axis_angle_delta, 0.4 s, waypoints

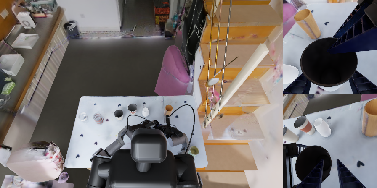R 398 -130 146, 70 39 -60, 20 -91 -36, 31. L 400 -93 109, 44 -69 -58, -89 -39 -21, 68. Camera -125 -9 1427, 54 2 -84, 0 -100 -2

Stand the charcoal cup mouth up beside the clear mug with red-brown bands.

right position: -3.0 -3.0 3.0; rotation: -0.14 0.34 -0.93 0.5; gripper: 5.8
left position: 0.0 0.8 0.0; rotation: -0.34 -0.28 0.90 1.5; gripper: 2.7
